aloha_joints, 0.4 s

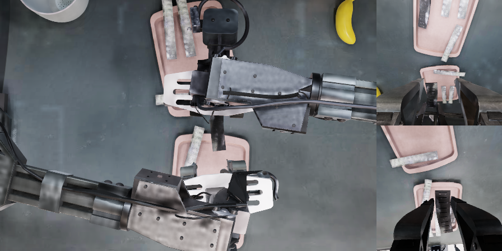R joints -8 17 -11 0 84 84, 59 -34 164, 0 -3 -100, -4 -100 3, 21. L joints -11 33 -36 15 97 73, -42 -27 180, 26 2 -97, -11 99 0, 46. Camera -8 -11 854, 5 3 -100, 2 -100 -3
[-0.190, 0.573, -0.633, 0.262, 1.698, 1.271, 0.73, -0.134, 0.300, -0.185, -0.005, 1.468, 1.465, 0.34]

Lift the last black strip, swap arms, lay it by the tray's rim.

[-0.139, 0.578, -0.618, 0.270, 1.675, 1.321, 0.74, -0.151, 0.305, -0.254, -0.009, 1.510, 1.412, 0.22]
